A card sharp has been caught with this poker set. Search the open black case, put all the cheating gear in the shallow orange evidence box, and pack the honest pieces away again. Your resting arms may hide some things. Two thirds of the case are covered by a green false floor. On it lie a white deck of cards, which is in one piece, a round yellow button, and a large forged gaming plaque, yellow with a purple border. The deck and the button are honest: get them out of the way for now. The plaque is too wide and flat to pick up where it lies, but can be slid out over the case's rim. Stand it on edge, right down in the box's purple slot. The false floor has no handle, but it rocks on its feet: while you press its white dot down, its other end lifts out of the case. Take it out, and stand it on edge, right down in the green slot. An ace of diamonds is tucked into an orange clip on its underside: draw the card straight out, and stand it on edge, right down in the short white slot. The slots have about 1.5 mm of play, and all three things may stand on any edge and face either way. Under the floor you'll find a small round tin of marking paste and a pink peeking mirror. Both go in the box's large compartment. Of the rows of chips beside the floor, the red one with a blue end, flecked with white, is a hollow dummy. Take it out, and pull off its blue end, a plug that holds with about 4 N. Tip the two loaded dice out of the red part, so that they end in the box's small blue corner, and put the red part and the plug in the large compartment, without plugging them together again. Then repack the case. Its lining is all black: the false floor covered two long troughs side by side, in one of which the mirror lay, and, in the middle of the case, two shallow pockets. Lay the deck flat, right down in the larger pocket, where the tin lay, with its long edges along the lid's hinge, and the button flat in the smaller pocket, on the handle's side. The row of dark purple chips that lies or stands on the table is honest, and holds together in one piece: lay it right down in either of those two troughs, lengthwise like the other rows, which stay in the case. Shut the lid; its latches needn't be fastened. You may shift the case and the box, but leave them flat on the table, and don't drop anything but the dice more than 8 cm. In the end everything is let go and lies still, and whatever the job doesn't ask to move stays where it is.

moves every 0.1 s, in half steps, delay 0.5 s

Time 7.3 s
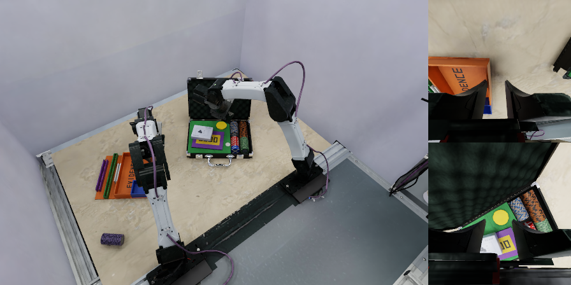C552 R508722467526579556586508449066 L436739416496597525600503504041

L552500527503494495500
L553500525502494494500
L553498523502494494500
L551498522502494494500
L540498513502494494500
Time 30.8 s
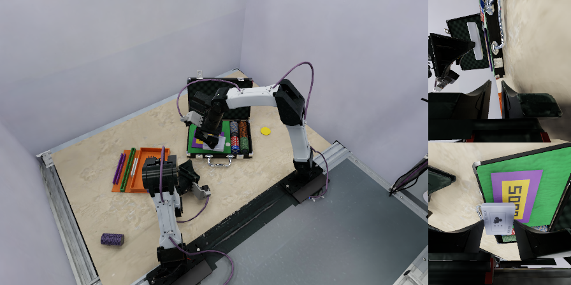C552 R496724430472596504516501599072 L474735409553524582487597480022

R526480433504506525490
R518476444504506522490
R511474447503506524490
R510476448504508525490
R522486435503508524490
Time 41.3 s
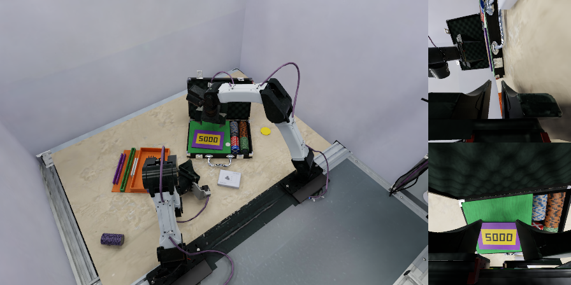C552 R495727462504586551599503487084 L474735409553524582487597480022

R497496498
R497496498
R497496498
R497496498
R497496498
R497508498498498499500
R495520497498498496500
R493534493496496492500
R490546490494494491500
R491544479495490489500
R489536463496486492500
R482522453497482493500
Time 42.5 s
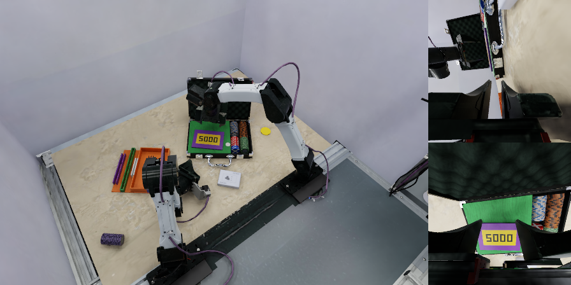C552 R494727462504586551599504487084 L474735409553524582487597480022

R481520447498480496500
R486518448498480496500
R489518450498480496500
R488510452498480496500
R486508448497480498500
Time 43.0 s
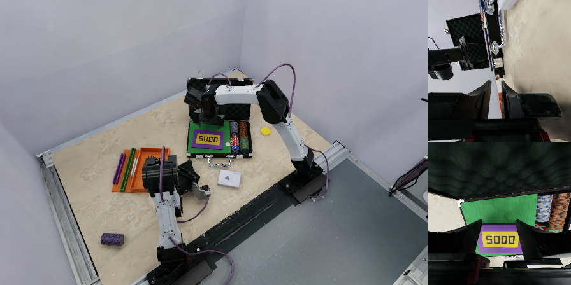C552 R492730459504586550600501491084 L474735409553524582487597480022

R483508441496480499500
R484508440496480499500
R493508451494484501500
R498508464493488500500
R509490484493490503500
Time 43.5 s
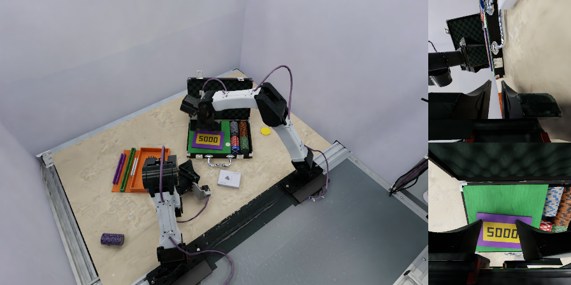C552 R488731452501586552600499500084 L474735409553524582487597480022

R513470499495492507500
R531464495492480504500
R544462490489468502500
R559468486486458500500
R563478484483450496500
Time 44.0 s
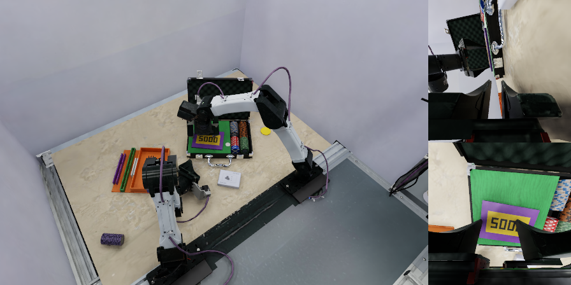C552 R486731447497585552600499507084 L474735409553524582487597480022

R564486479480446493500
R562492475480442493500
R563492474480440493500
R567492472480438493500
R561492472480442493500
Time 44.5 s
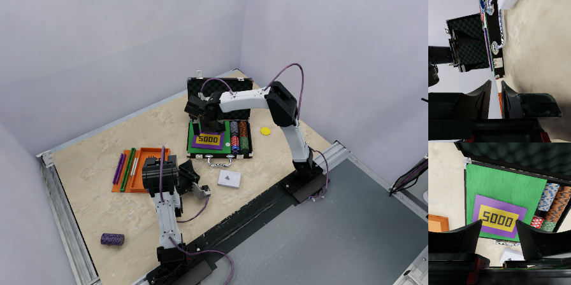C552 R495726446491588547598498522084 L474735409553524582487597480022

R553494474482446494500
R545498475483454496500
R535504476485464497500
R535504476486470495500
R532504479488474496500
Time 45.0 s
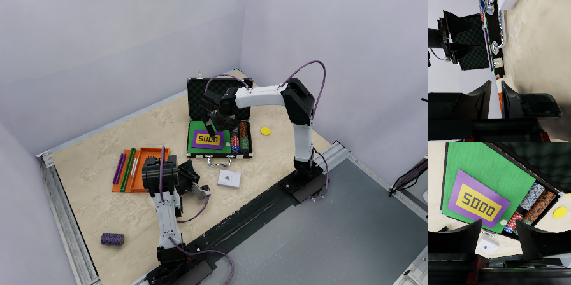C552 R508724443485593534586495550084 L474735409553524582487597480022

R534504480488476496500
R534502480488478496500
R532502479488480496500
R531502478488482496500
R531504478488482496500
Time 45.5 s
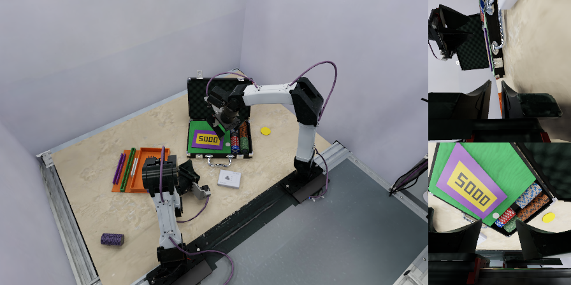C552 R513723441482595527575496566084 L474735409553524582487597480022

R527506480488486499500
R522506483490490500500
R516506484490492500500
R512506486492494501500
R510506485492494501500
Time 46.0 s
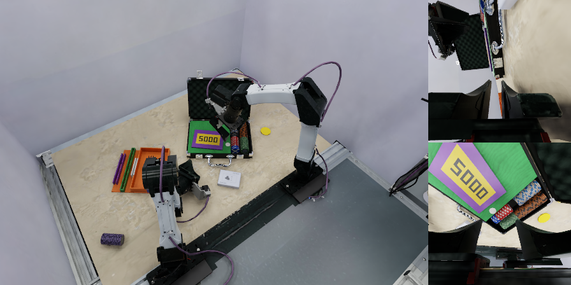C552 R516722440482596522568496573084 L474735409553524582487597480022

R510506485493496500500
R508504489494496501500
R504502491
R503500495
hold
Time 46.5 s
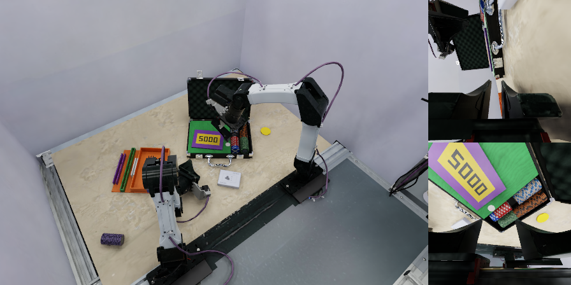C552 R518722439481596520566497575084 L474735409553524582487597480022

hold
hold
hold
R470506511499486502500
R442510520496472502500
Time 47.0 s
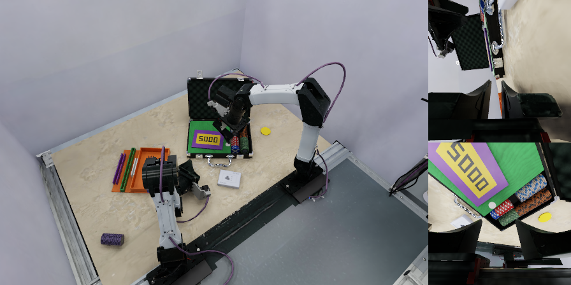C552 R519722438481597517564499576084 L474735409553524582487597480022

R438510522498470503500
R421516528495462504500
R418518525494456505500
R424514524495462507500
R425516523495460507500
R434518517495462504500
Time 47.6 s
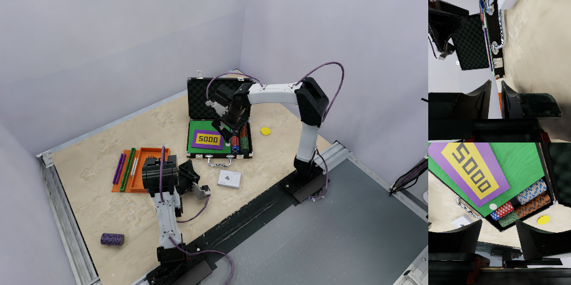C552 R514722440478596515558500581084 L474735409553524582487597480022

R429516521495462504500
R448516514496472502500
R461518507496474499500
R468516504494478498500
R462514505494478501500
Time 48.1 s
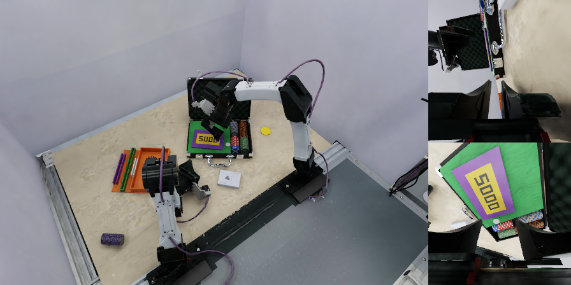C552 R502724444473596508539504592084 L474735409553524582487597480022

R462516505494482501500
R473518500494484498500
R474516501494486498500
R474516501496486499500
R473518500496486499500
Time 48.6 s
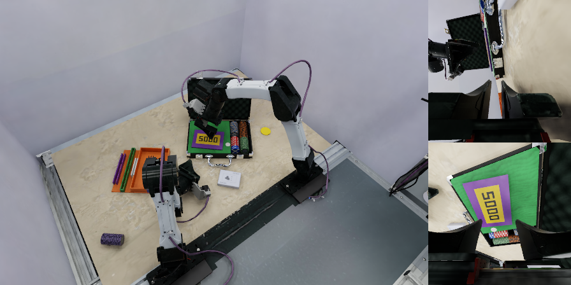C552 R494725447470595503525505597084 L474735409553524582487597480022

R476518500496488499500
R480516498494490498500
R486516495494494498500
R489514495494496498500
R490516493
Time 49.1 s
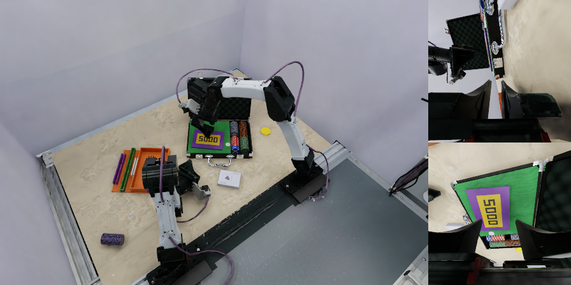C552 R490725448469595500517506598084 L474735409553524582487597480022

R491514496
R491514496
R493510495
R495502497
R497498498
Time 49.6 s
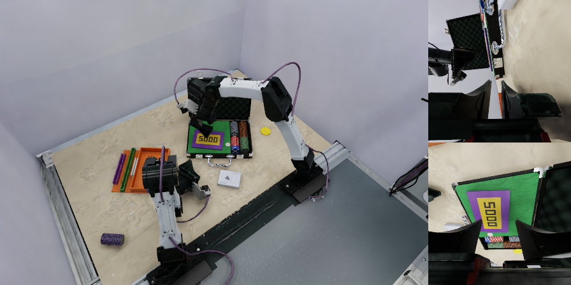C552 R489726449469595498514507599084 L474735409553524582487597480022

R498496499
hold
hold
hold
R500510500501498498500
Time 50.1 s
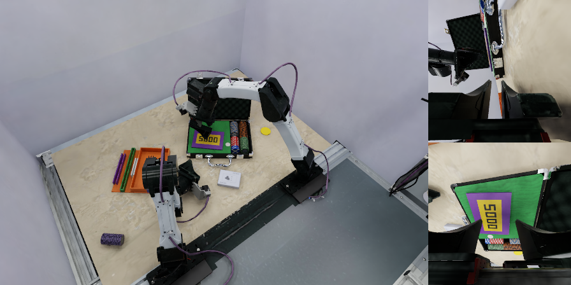C552 R488728448470595496514508599084 L474735409553524582487597480022

R500520497498496496500
R498530496497494493500
R497540493496492492500
R495530489497494493500
R496516485
R493502483
R491500481
R490500469500496500500
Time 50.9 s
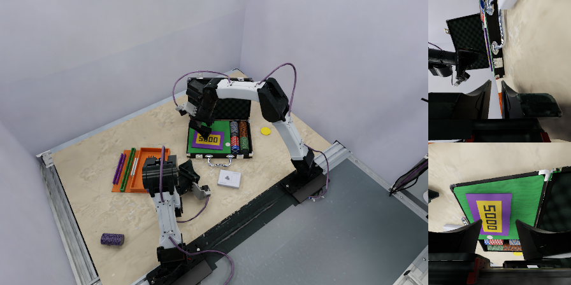C552 R488731449472596495513509599084 L474735409553524582487597480022

R489500457500494500500
R487500446500492500500
R487500439500490500500
R487500432499490502500
R487500425496490502500
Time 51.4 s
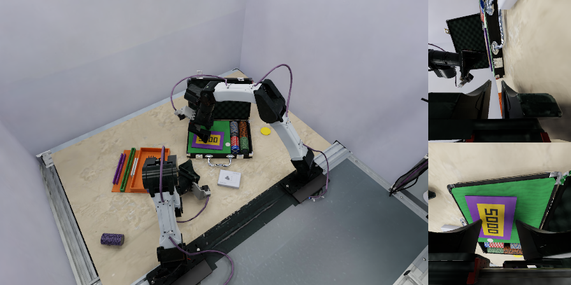C552 R487733446474596493510510599084 L474735409553524582487597480022

R486498419494490501500
R485498418493490503500
R497476446495498507500
R509452477497506510500
R537448497499524509500
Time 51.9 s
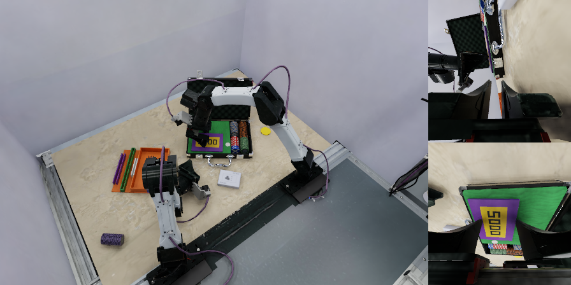C552 R485733439475597495503506600085 L474735409553524582487597480022

R557444509501538508500
R577450516505550506500
R582456526508560506500
R580466535512564504500
R582472536513566502500
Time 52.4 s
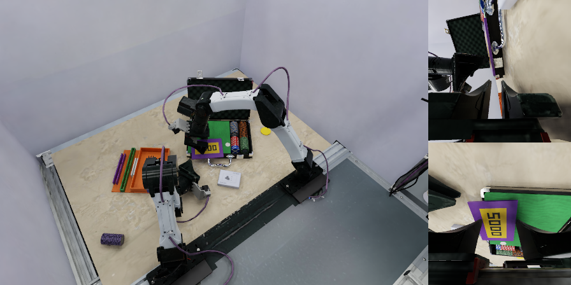C552 R484732431475596492499508600085 L474735409553524582487597480022

R578476536513564502500
R570478533513558502500
R558480532513552502500
R535484527513538502500
R531488525513532502500
